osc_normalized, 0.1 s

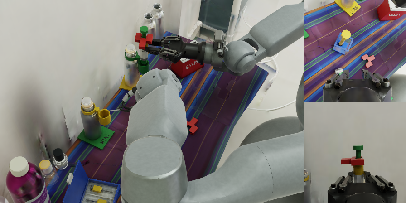R 582 -123 207, 95 31 1, 31 -95 3, 25. L 401 54 123, 4 -37 -93, -58 -77 29, 32. Camera 141 676 1068, 29 -55 -78, -89 -46 0

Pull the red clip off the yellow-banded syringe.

[-0.003, 0.007, 0.090, 0.000, 0.000, 0.000, 1.00, 0.021, -0.033, 0.070, -0.092, -0.010, -0.072, 0.35]
